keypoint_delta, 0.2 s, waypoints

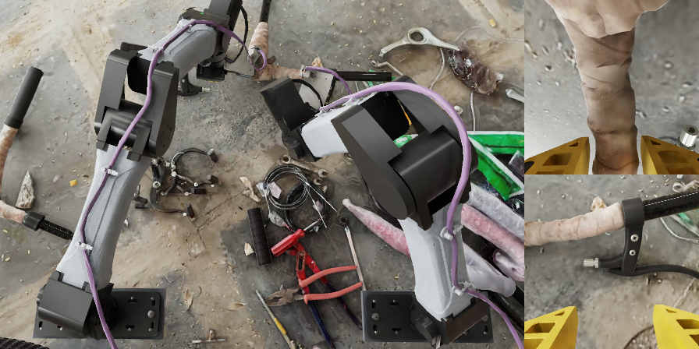R 108 804 360, 24 73 64, 96 -7 -28, 46. L -112 867 493, -11 95 28, -10 27 -96, 29. Camera 921, 0 97 25, 100 0 0

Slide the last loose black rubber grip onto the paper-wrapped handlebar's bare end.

R488477426483515483494515488 L500500500503492528497508472
